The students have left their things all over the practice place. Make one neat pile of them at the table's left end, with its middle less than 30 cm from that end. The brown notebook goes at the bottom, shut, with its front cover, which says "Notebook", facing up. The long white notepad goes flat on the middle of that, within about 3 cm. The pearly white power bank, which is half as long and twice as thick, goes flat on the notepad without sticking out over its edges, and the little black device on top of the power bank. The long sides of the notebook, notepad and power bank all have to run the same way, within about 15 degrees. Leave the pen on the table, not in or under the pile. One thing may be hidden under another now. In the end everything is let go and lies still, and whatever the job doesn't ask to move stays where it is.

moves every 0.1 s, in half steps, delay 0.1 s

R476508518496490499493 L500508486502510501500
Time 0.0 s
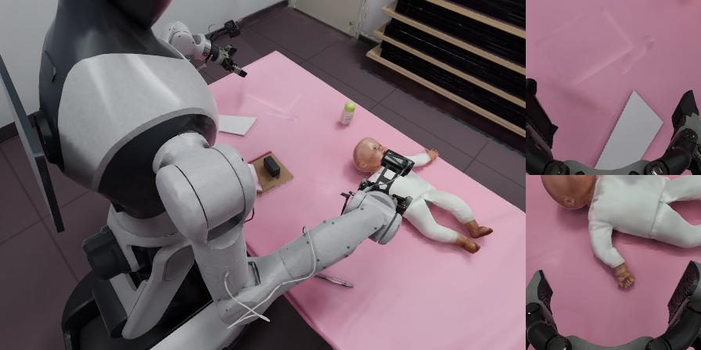C554 R584671361548560564580501440121e484661292 L480664498575559529538498407121e397658417

R454516536493480500494 L500516468502520504500
R442522543490476501500 L497524464502524504500
R443520541490476501493 L498524463502524504500e442488519
R442520543490476501493 L496524463503522507500e436484524
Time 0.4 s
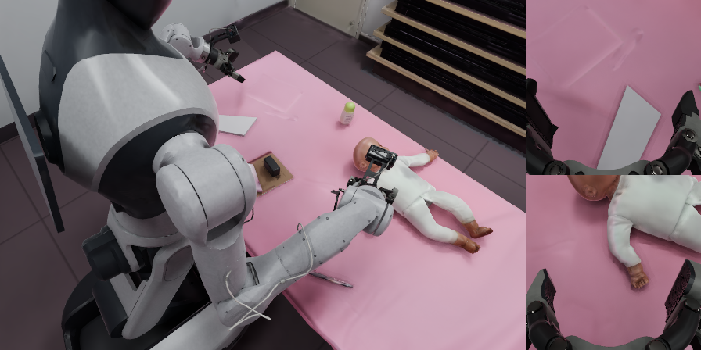C554 R575674368539563567587499450114e484661291 L480667492578559520525500403121e393658417

R442520543490476501500 L494526462504524508500
R442520543490474501493 L498524460504524505494
R443520541491474499494e513494485 L497524462502524504494e456480523
R445518543491476499500e517494485 L498522463501524506500e447476532
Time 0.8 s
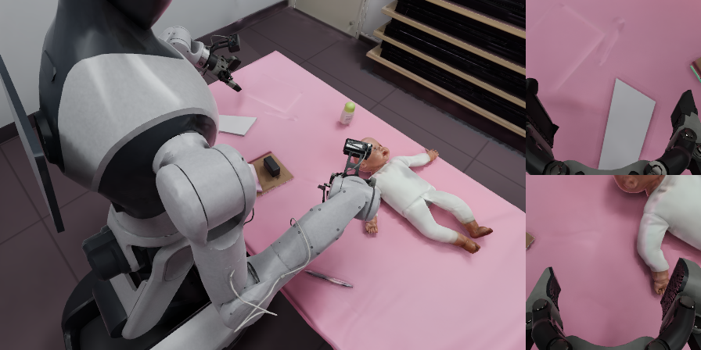C554 R563678377527567569594496467105e484660291 L480671485579561509508504400118e383655421

R443520541490476501493 L494526462503524507500
R442518543490476501493 L498524460504524505500
R445518543491476499500 L497524462501524506500e460472534
R447518544491474499493 L497522464502524504495e455466545
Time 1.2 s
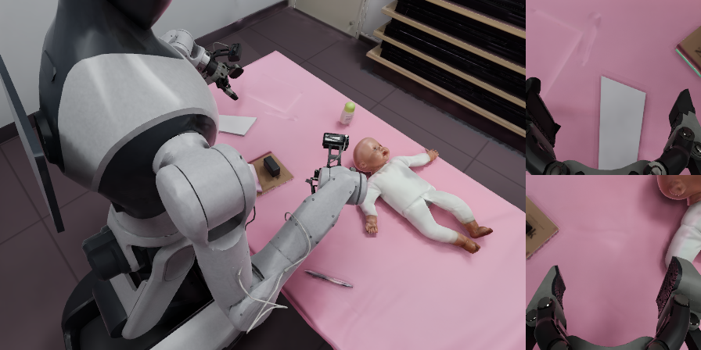C554 R551682386515572568599495484097e488660290 L480675477577564496491506401116e376651426

R445518543491474499494e535494502 L493528464504524508495
R447516544493476500500e538492501 L495528461503524507500
R446520541490476501493 L497522462502524504500e478472536
R445520543490476501493 L497520464504524505500e475466544
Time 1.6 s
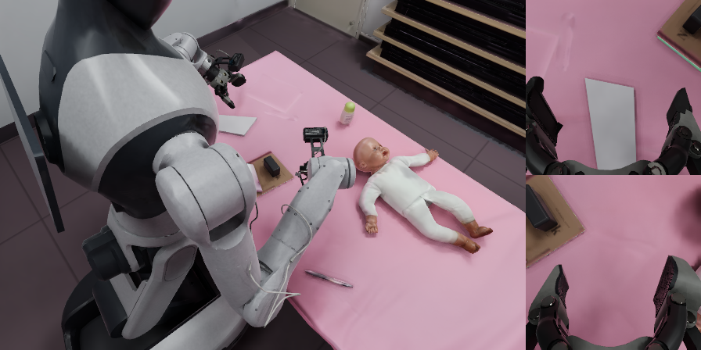C554 R539686394503576565600494502090e493659292 L480679469574566484473507404111e371647432

R445516545493476500500 L493526464504524508500
R444516547493476500493e538494523 L497524462504524505495
R444518547491476499494e545490526 L498522463502524504495e493474536
R448518542489474498500 L500520464502524504500e490466547
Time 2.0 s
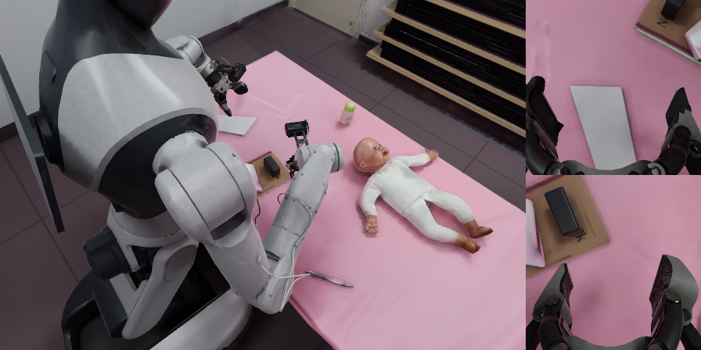C554 R527690403492580560598496519081e497659298 L479683461568568474457509410109e368642438

R448518542491474499493 L493524467506524506500
R444516547493476500493 L496522463504524505500
R447514544492478502500e538488540 L499520466502522504500e503466545
R467506528494486501500e544482520 L499514480502516504500e500464543
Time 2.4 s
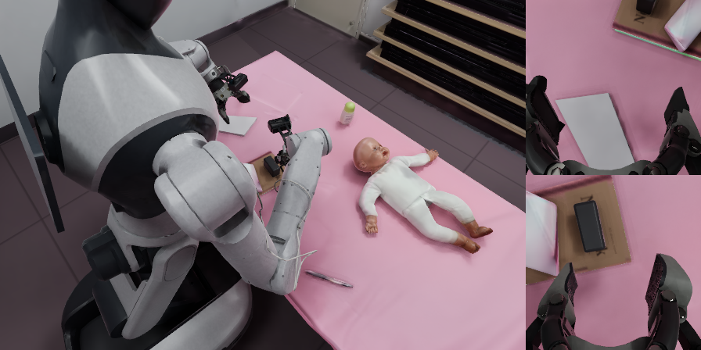C554 R516694411482584552593498536073e502659305 L479687454561571465442509419107e368637445

R482508519495488497500 L496514481504516505495
R478512519497488498500 L497516476505516503495
R473508523497488501500 L498514474502516501500
R478506519497490501500e530484520 L497512479501514503500e509474533
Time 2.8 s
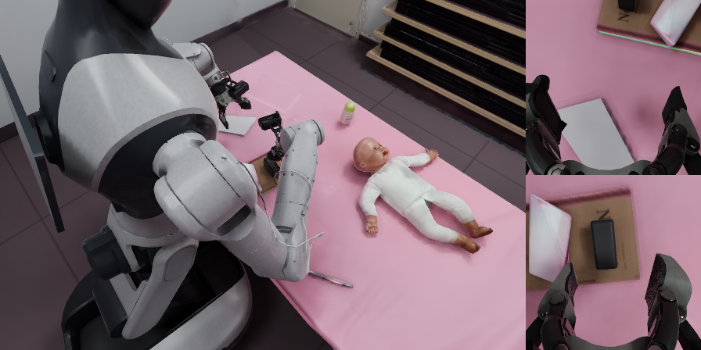C554 R510696416478585547590499544073e508656310 L478690449555573459433509426103e369633451

R486502514497494501500e537480510 L498510489502510504500e509474530
R499504504497496498495 L498508489503508502500
R501502503499496497495 L499508490502508501500
R495502504 L499506487502508501500e510482521
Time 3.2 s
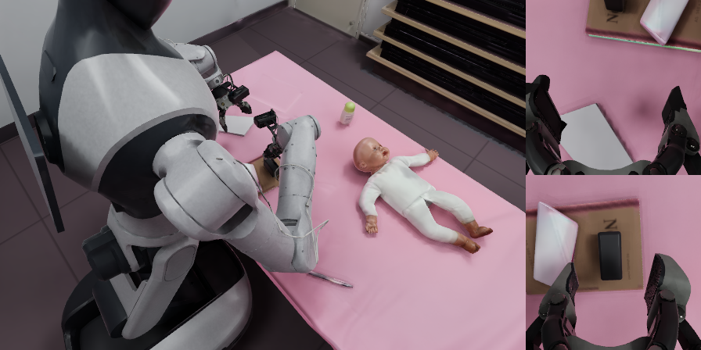C554 R507697418476586545588500548070e512654313 L478692446551574456428509431103e371629456

R497502505498498499500e524486504 L501506488502508501500e510474528
R496502507e528482505 L498508489501510503500
R502502504498498499500 L499508490501508503500
L500504493e507482519
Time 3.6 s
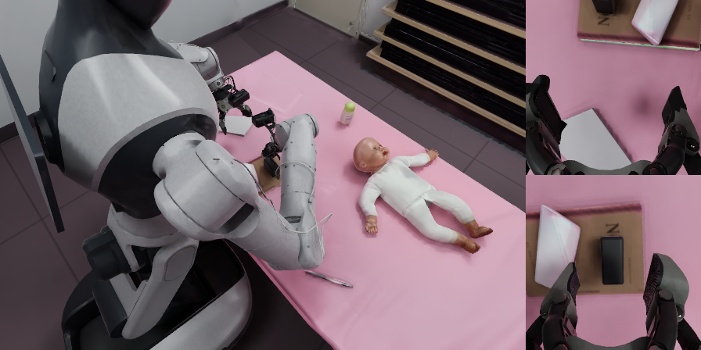C554 R506697419475586544587500550069e515652313 L478693444548575454424509436103e372627459

Le503478517
Re510494499
Re510494499
R504502498
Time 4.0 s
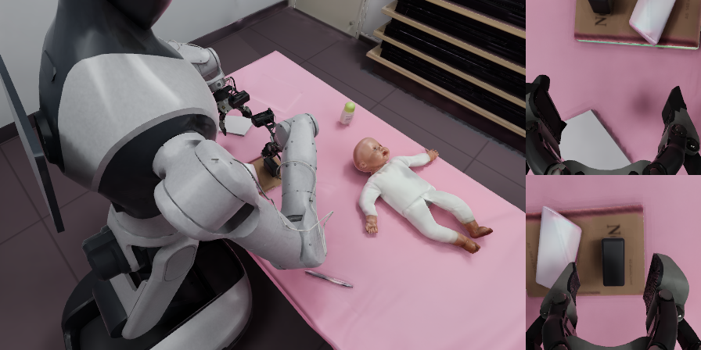C554 R505697420474586544587500550069e516652314 L478694443547575454423508437103e373625461

hold
hold
hold
hold
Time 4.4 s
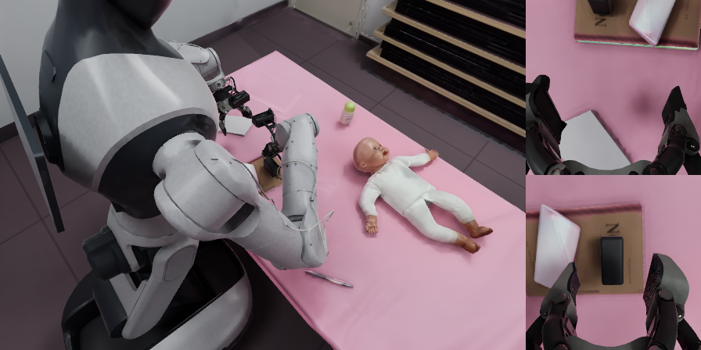C554 R506698419475586544587500550069e516652313 L478694443547575453423508437103e373625461

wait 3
R498528499
R497558498500498500500
R493568493
R492558494 Le505472521
R491546499 Le507466526
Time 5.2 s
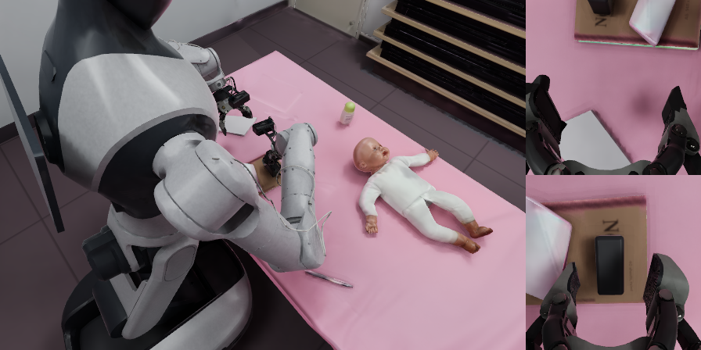C554 R506707419475586544586499550069e515652313 L478694443547575453423508436103e373624461

R492542497 L495502504
R494528498
R494518498
R494506501502498501460 Le504478515
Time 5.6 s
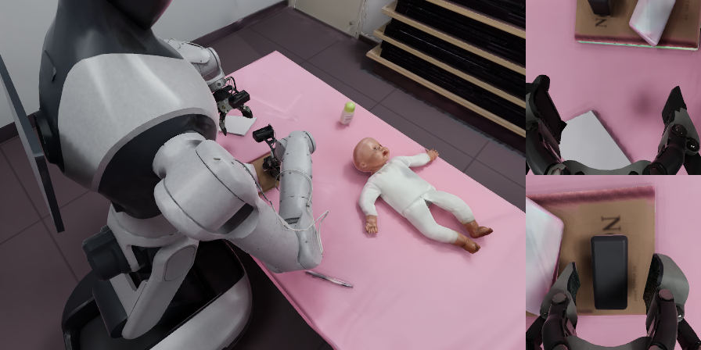C554 R506714419475586544586500550069e514653313 L478693443546575453423508437103e374621464

R493502500502498501460 Le504478515
R496502499500500500460
R496502499500500500474
R497502498500500500477
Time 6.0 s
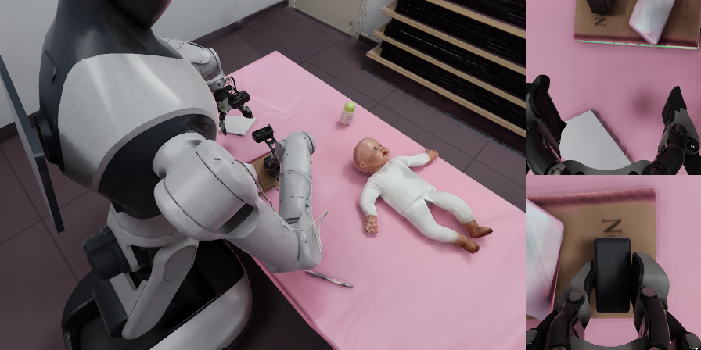C554 R505715419474586544586499551035e513653313 L477694443546575453423508437103e374619465

R497502498500500500477
R497502498500500500477
R507474500500498500490
R518444502499496502490
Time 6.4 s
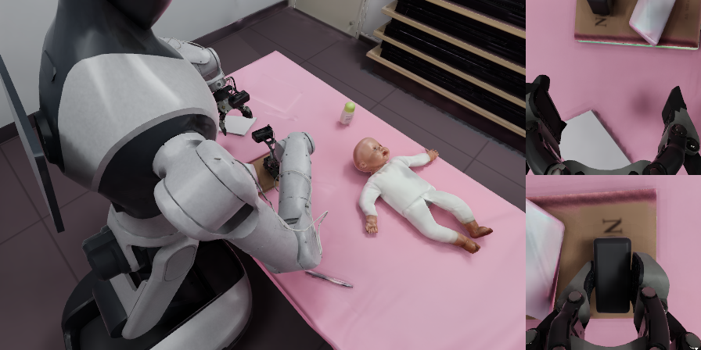C554 R505714419474586544586500551035e514653313 L477694443547575453423508437103e374619465

R523446508
R547470512502494497490
R564492509501486498490 Le507482512
R582494514502488497490 Le507480514
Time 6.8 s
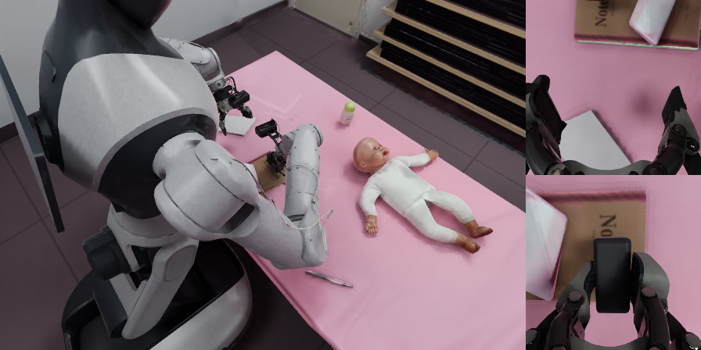C554 R510708419471586542583501556035e517651314 L478694443547575453423508436103e375619465

R584498515501488498490 L506506473502510501500
R578502516501488498490 L516510441501516498500
R578504516501488498490e544454542 L520510424499518497500
R562508515501490498490e540454537 L517510425500520500500
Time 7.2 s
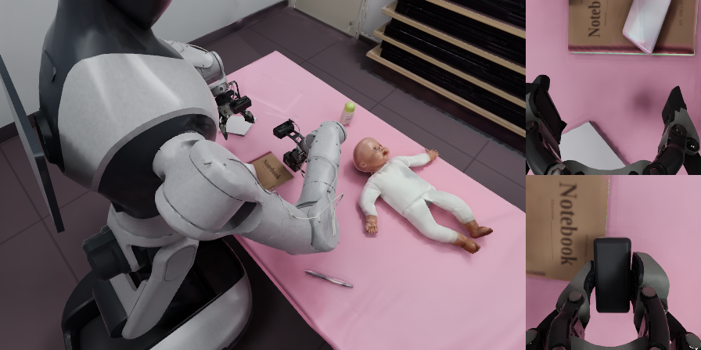C554 R525709421467586539577500564035e523645321 L479695437544576451419509442103e378620466

R558512507498492496490 L519510426500520500500e542516506
R546516507499494497490 L520508424498520499500e545512508
R529508507 L517510427500520500500
R512500503e521470512 L517510427500520500500
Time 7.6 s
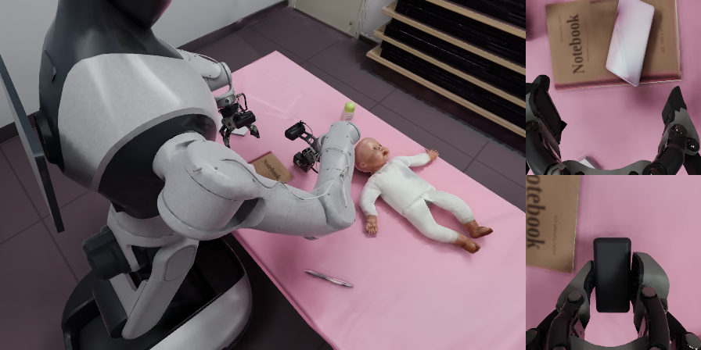C554 R534713422466586537574500568035e530637327 L483697422536576446412509453103e385625466

R500496507e520472506 L515510431500518500500
R509496501 L510508456500512500500e537496510
R509496501 L507506464500510500500e536488515
R503494502 L507508468502510501500
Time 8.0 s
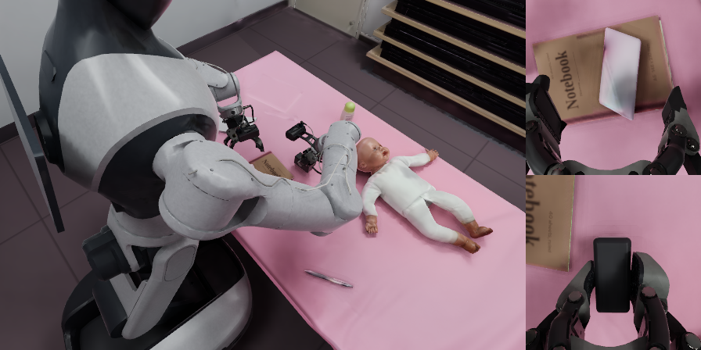C554 R535713422466586537573500568035e533633328 L486699410531575442408509463103e393629465

Re516476506 L506508463502510501500
Re519470508 L503506471502508501500
R509500497 L503506478500508500500e527484513
L502506482500506500500e529478517
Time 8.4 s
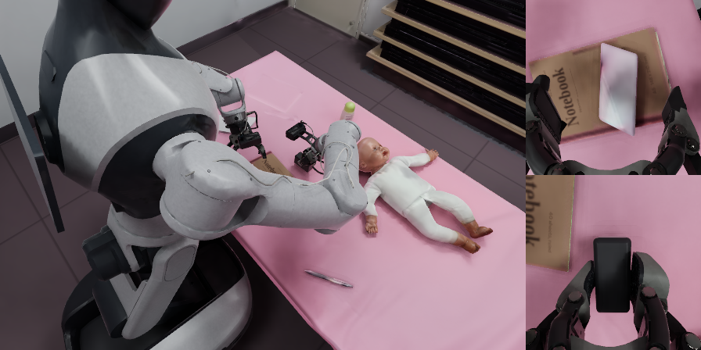C554 R535713422466586537573499568035e534631328 L488700404527576441406509468103e398630465

L501506488
Re513476509 L499504487502504501500
Re515472510 L498504489
R507500497 L497504493500504500500e520480513
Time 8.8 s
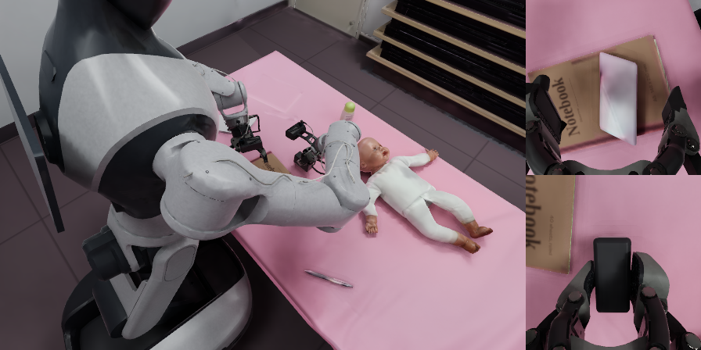C554 R534713423466586538573500568035e535629328 L488700401526576440405509471103e402629466

L497504493e520476516
L499506497502504501500
L497506501
Re507484507 L494504501
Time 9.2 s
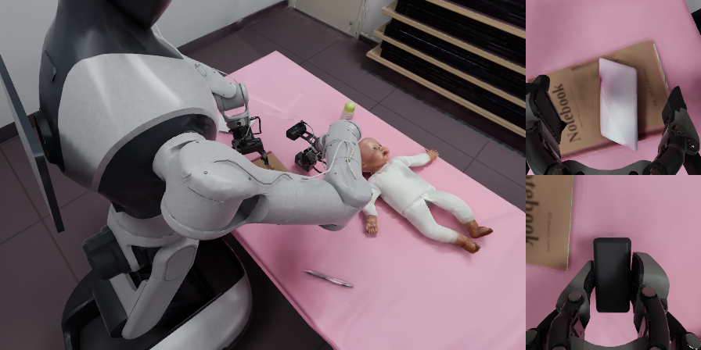C554 R535713422466586537573499568035e536627329 L489701399525575439404510473103e404627467

Re506486506 L495504504
L495504504
L495504504
L495504504
